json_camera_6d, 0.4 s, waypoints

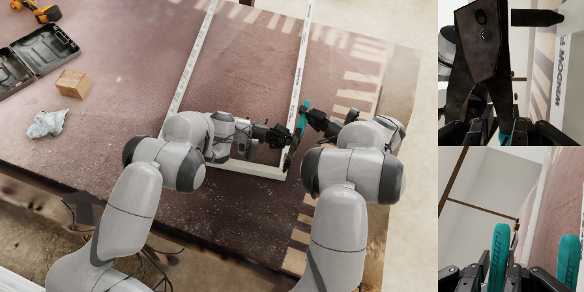R 303 -128 1317, -75 -57 34, 17 33 93, 27. L 282 -19 1336, 98 21 -6, -6 52 85, 28. Camera 1220, 0 -53 -85
{"right": {"position": [0.303, -0.128, 1.317], "rotation": [0.643, -0.752, 0.143, 0.173, 0.325, 0.930], "gripper": 0.027}, "left": {"position": [0.282, -0.019, 1.336], "rotation": [-0.208, 0.827, -0.523, -0.058, 0.523, 0.850], "gripper": 0.028}}

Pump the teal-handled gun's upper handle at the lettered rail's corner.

{"right": {"position": [0.299, -0.139, 1.261], "rotation": [0.626, -0.780, 0.020, 0.220, 0.200, 0.955], "gripper": 0.028}, "left": {"position": [0.282, -0.019, 1.337], "rotation": [-0.208, 0.827, -0.523, -0.057, 0.523, 0.850], "gripper": 0.000}}
